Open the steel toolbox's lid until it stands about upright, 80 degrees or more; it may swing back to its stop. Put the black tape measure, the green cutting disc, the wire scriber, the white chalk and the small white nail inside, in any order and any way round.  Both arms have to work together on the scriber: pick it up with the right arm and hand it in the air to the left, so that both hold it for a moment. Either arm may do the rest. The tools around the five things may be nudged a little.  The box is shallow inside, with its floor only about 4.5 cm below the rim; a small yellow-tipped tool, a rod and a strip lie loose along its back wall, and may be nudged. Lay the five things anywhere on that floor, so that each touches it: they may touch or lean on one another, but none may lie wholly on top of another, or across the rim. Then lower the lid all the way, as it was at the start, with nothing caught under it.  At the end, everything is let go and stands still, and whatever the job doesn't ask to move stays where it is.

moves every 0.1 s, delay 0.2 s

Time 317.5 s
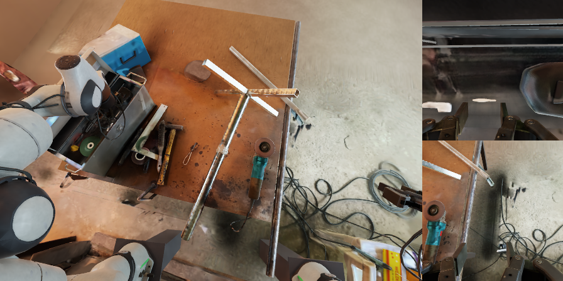C571 R621634261504588548599503487051e592588113 L384694352490599505545500589047e403577241

R462529525494502502500 L502459499
R466527523495502503500 L504448494
R470522521496502503500 L505446490
R467521522495502503500 L508454485500506499500
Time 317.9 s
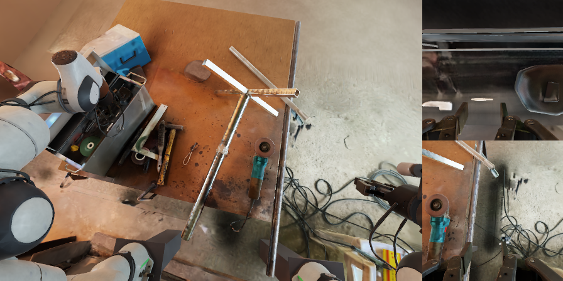C571 R610643266505591541599501486043e593582119 L383689353490599505545500590047e403577240

R463521523495503503500 L510464482502511499500
R458522525494503503500 L511478482503518498500
R456524527494503503500 L510488481504523497500
R455525527493502503500 L510493481505526497500
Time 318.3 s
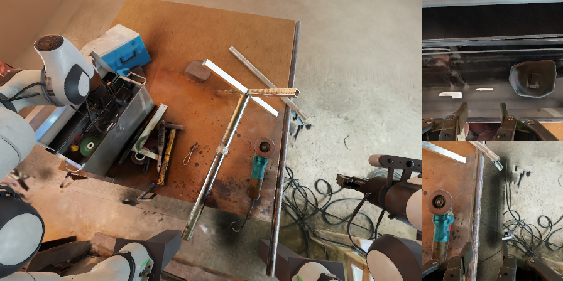C571 R602649269505593536599501484043e594576126 L385675352490599507549499587047e404572234

R454525527493502503500 L511494482507527496500
R453524526493503503500 L513494481507528495500
R452524525494503503500 L514493479508528495500
R451523524494503504500 L515492478508527495500
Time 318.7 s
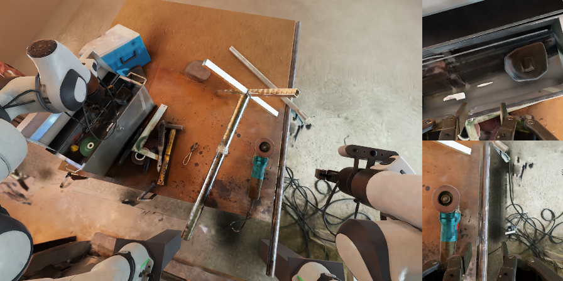C571 R591656274506595530598500482043e593569137 L386673349492599512569496572047e404569228

R451522523494503504500 L515492477508527496500
R450522522493503504500 L515491476508527496500
R450521522493503504500 L515491476508527496500
R449521521493503504500 L515491477509527496500
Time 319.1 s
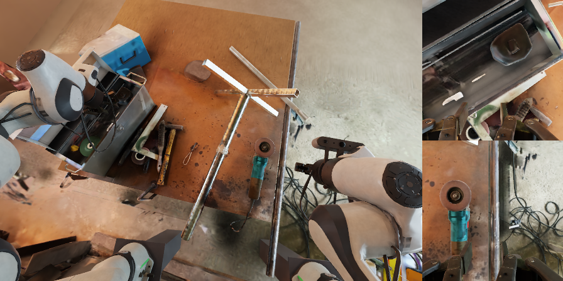C571 R579663279506597523598498480043e592564149 L389672346500598519586491550047e405566222

R450521520493503503500 L514491477509527496500
R451520519496503502500 L514492477509526496500
R452519519499504501500 L513492477509526497500
R454518519501504500500 L513491478509526497500
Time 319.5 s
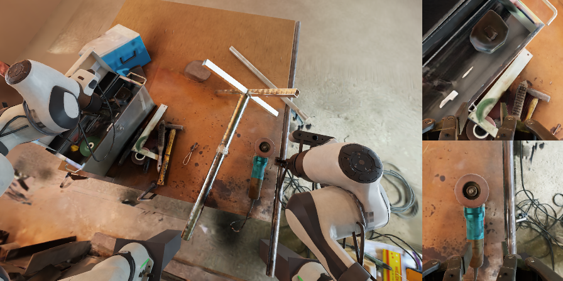C571 R564668283504598517597500478043e591561162 L393671341509597523596485524047e406564216

R455517519503504499500 L513491479509526497500
R455516519503504499500 L513491479509526497500
R455515519504504499500 L512491478509526496500
R454515519504504500500 L512491477509526496500
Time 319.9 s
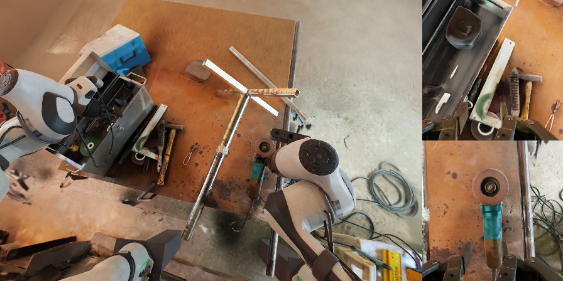C571 R550673286505598517597500474043e590561172 L397670337518595525598483496047e407562211

R453515518503504500500 L512490476508526496500
R451514517503504500500 L512489475508526496500
R450514517503504501500 L513488476508526496500
R449513515502504501500 L514488476508526495500
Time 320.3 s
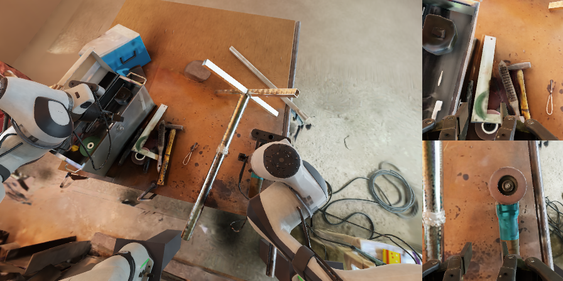C571 R537676288508598521595498470043e590561182 L400669333526593525593482468047e407562208

R448513513502503501500 L515489477508526495500
R447513511501503500500 L515489478508527495500
R447512509501503500500 L516489479509527495500
R446512508501504500500 L516488479509526494500
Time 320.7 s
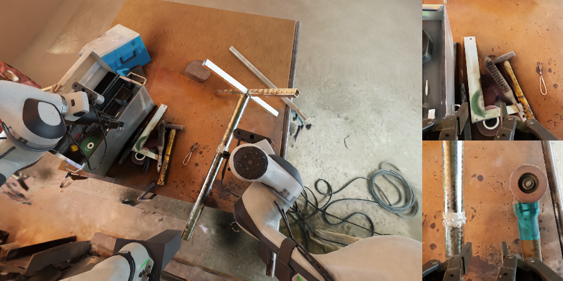C571 R523679291509597524594500467043e589563193 L402668328534591522581483443047e407561205

R446512509501504499500 L517487480509526494500
R447512509501504499500 L517487481509526494500
R448513510502504499500 L518486482509526494500
R449514511502504499500 L518486483510526494500
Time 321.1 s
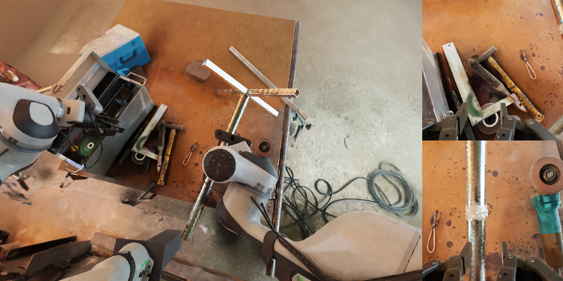C571 R508681292510596526593500464043e586567204 L405667323541590516562485423047e407561204

R449515511502504499500 L518485485510526493500
R449517511502504498500 L518484486510526493500
R449519512503504498500 L517484487509527493500
R450523512504505498500 L517484487509527493500
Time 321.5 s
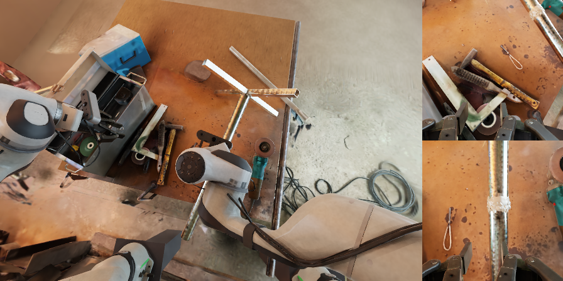C571 R494683293511596527592500461043e580573213 L408666317547588508538488408047e407561203

R451527512504505498500 L516485488509527494500
R454533512503504498500 L515487488509526494500
R457537512502502499500 L514488488509527495500
R462542513 L510491492507519496500
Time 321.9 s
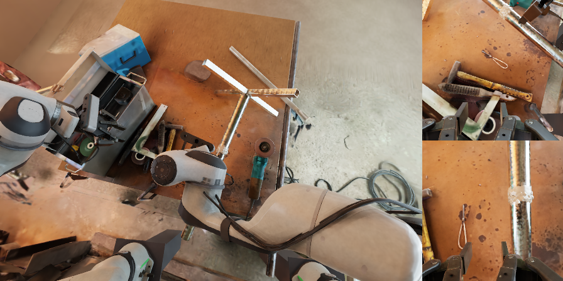C571 R481687295514594530590500457043e571582220 L412664312552586500512493401047e407561203

R466545513 L505493496504512497500
R471548513 L502495499503506498500
R474549512 L500495500502504498500
R478548510 L500496500502503498500
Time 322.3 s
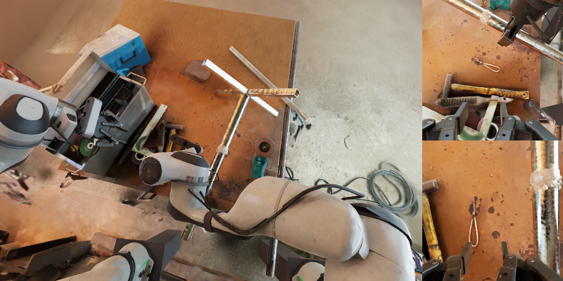C571 R471698296514594530590500456043e563592225 L415662310553584496495498400047e407561203

R482544509 L500496500502503498500
R484538509 L500496500
R487526508 L501497501
R488522507 L502498501
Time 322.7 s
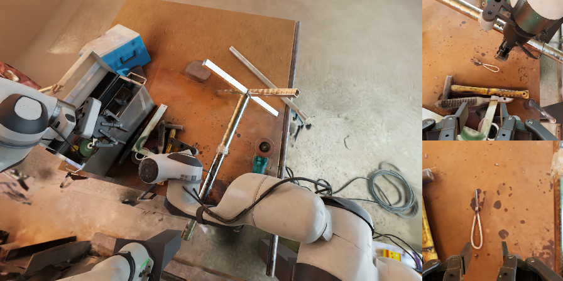C571 R467711298516594529589499455043e557601229 L415662310554584495492500400047e407561203

R489519507 L502499501
R489518506 L502500501
R490518505
R490518505
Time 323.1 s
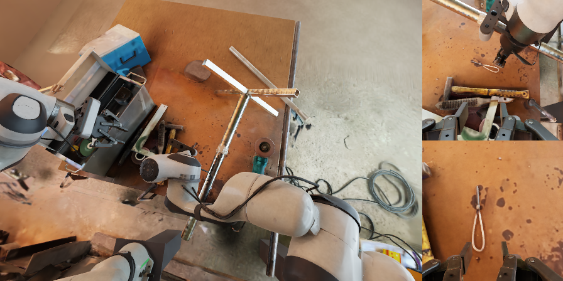C571 R465716299516594529589498455043e554605230 L415661310554584495491500400047e406561203

R490518505
R490517505
R490517505
R491514504
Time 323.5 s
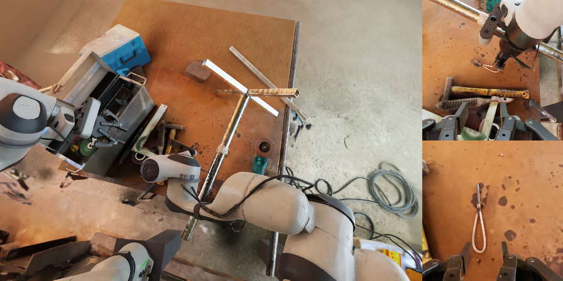C571 R465719299516594529589498455043e553608230 L415661310554584495491500400047e406561203

R491512504
R492509504
R492508504
R493507503
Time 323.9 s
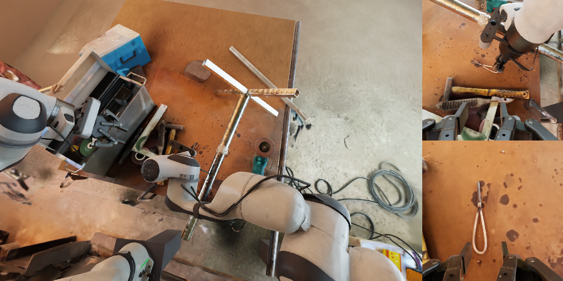C571 R464721300516594529589498455043e552609231 L415661310555584495491500400047e406561203

R493507503
R494507502
R496506501
R498503501
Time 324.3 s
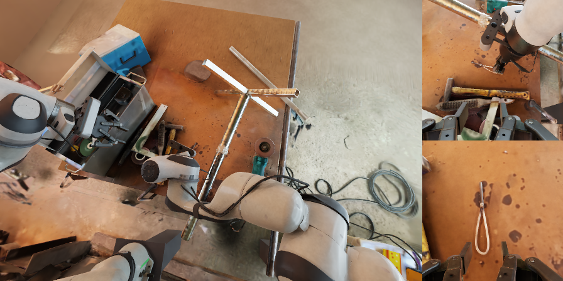C571 R463722300516594530589500455043e552610231 L415661310555584496492500400047e406561203

hold
R500498501
R501498501
R501498500
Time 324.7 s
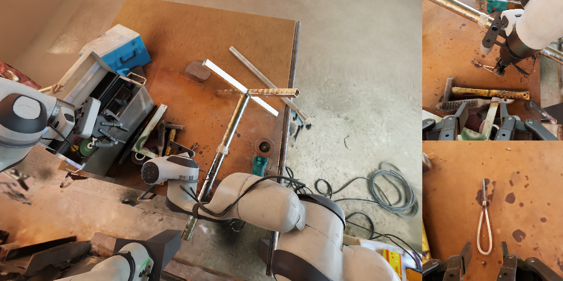C571 R462724300515594531590500456043e551612231 L415661310555583496492500400047e406561203

R502499499
R502499499
R502499499
R502499499
R502499499
R502499499
R502499499
R502499499
R502499499
R502499499
R502499499
R502499499
R502499499
R500507501
R498514503499498499500
R498515503
R497519504
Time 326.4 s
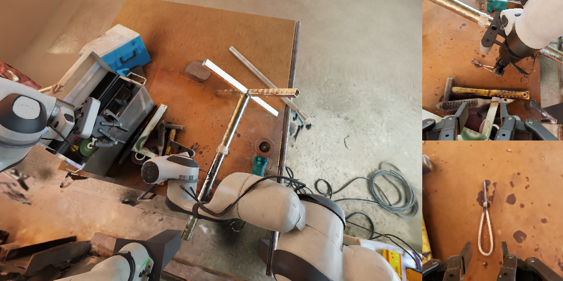C571 R462723301515594531590500455043e551612231 L415661310555583496492500400047e406561203

R495520505
R493517506
R491516507
R491514508
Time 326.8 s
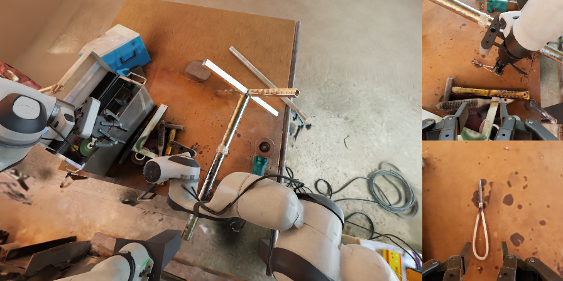C571 R464727301516594530590499456043e551613231 L415661310555583496492500400047e406561203

R490513508
R490512507
R490511507
R489511507
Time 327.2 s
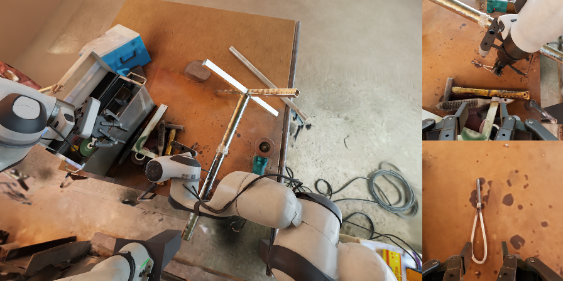C571 R465729302517594530590498456043e551614232 L415661310555583496492500400047e406561203

R489510507
R489510507
R490511507
R490511507
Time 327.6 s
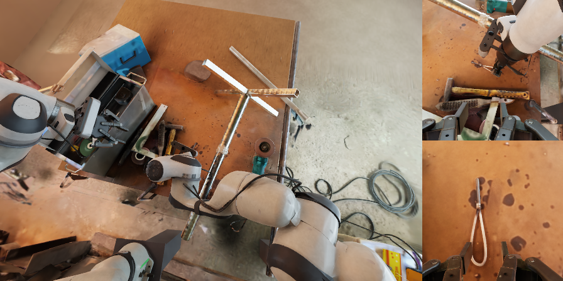C571 R465730302516594530590498456043e551615232 L415661310555583496491500400047e406561203

R490510506
R489508506
R489507505
R489506506
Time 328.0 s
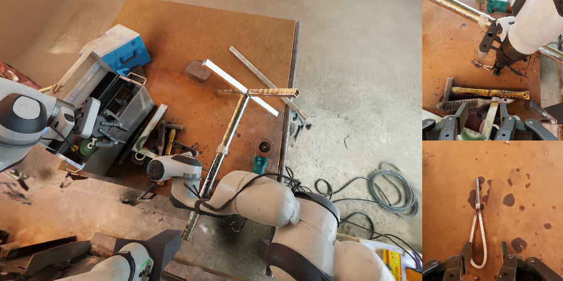C571 R465732302516594529590498456043e550616232 L415661310555583496492500400047e406561203

R489506505
R490506505
R493505504
R496502503
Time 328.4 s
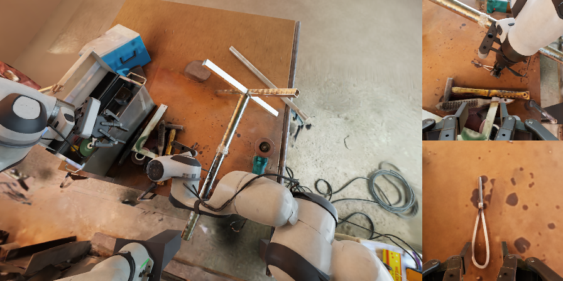C571 R464732303516594530590499457043e550617232 L415661310555583496492500400047e406561203

R499502502
R501502500
R502502499
R503502499
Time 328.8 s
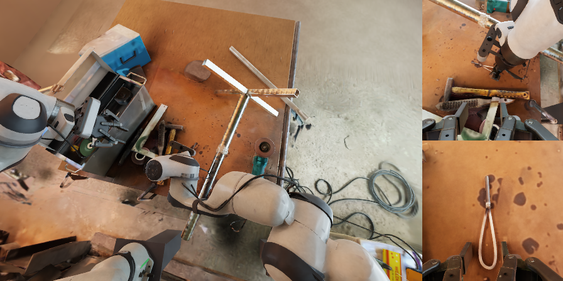C571 R462733304515594531590500457043e549619232 L415661310555583496492500400047e406561203

R502502499
R502502499
R502502499
R502502499
R502501499500500500460
R502501499500500500460
R503502498500500500460
R504503497500500500476
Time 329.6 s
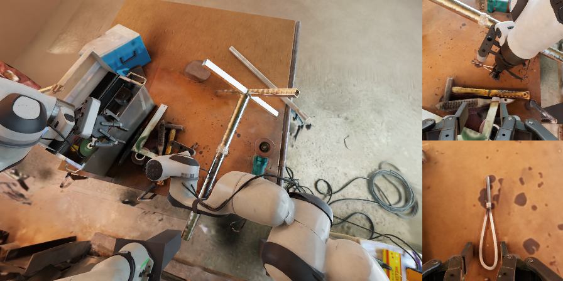C571 R461733304515594531590500457033e549619232 L415661310555584496492500400047e406561203

R504503497499500500481
R504503497499500500481
R504503497499500500481
R504503497
R504503497
R504503497
R504503497
R504503497
R504503497
R504503497
R504503497
R504503497
R504503497
R504503497
R504503497
R504492497
R504480497
R505471496500496500490
R506462496500491500490
R507460495500484500490
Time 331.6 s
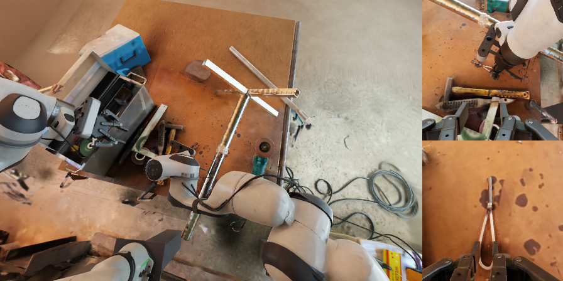C571 R461732305514594531591500458020e549619232 L415661310555584496492500400047e406561203

R508461494500478500490
R510463492500475500490
R512464491500473501490
R512464489500472501490
